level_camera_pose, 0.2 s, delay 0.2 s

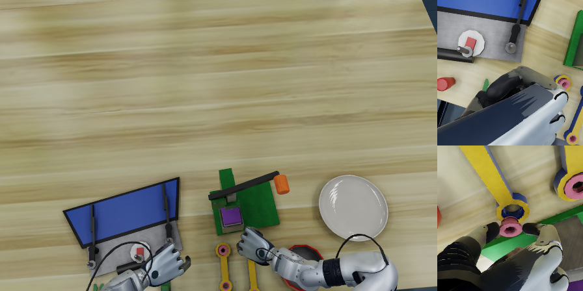R 68 991 173, 8 93 36, -94 -6 35, 24, tips 12 76 135, 13 113 134, -1 78 86, -15 79 84, -29 84 78. L -134 895 114, -6 96 28, 91 -6 42, 59, tips -10 63 136, -14 138 132, 4 82 83, 18 84 81, 32 88 73. Camera 1030, -2 90 43, 100 2 0
R517748293508593536406494535024t500500500i500500500m500500500r500500500l500500500 L467724279494596528591494542059t500500500i500500500m500500500r500500500l500500500

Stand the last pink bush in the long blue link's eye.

R516750293505593536405493530000 L467724279494596528591494541062t500501500i500499500
